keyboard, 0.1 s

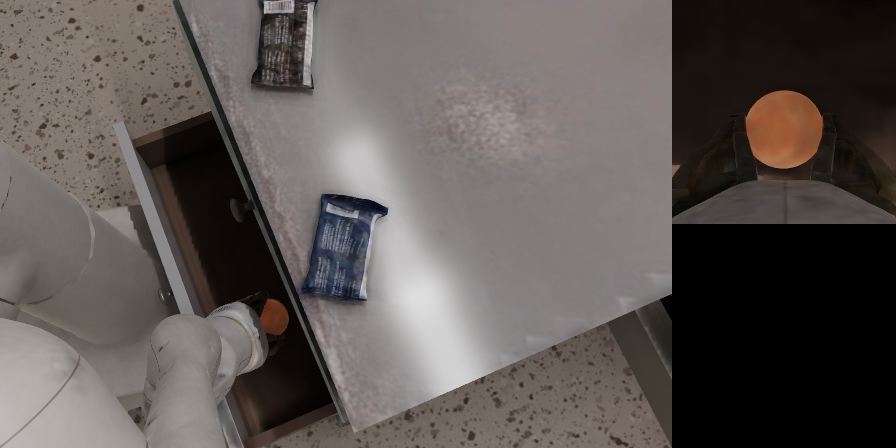R -100 1001 168, 29 88 38, 37 27 -89, 58. Camera 625, 0 95 30, 100 0 0

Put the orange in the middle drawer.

> d4 f12 w1 x40
